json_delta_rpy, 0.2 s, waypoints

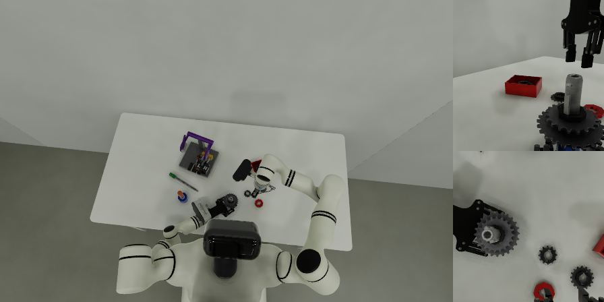R 305 -137 111, 1 0 -100, 84 -55 1, 37. L 268 -20 25, 53 -77 -34, -82 -57 0, 43. Camera 19 3 1282, 38 0 -92, 3 -100 1

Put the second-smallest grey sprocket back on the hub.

{"right": {"position": {"x": 17.7, "y": -65.6, "z": -28.0}, "rotation": {"roll": 0.2, "pitch": 0.1, "yaw": -12.4}, "grip": 0.64}, "left": {"position": {"x": 0.5, "y": 4.1, "z": -0.4}, "rotation": {"roll": 0.3, "pitch": -0.4, "yaw": -0.2}, "grip": 0.71}}
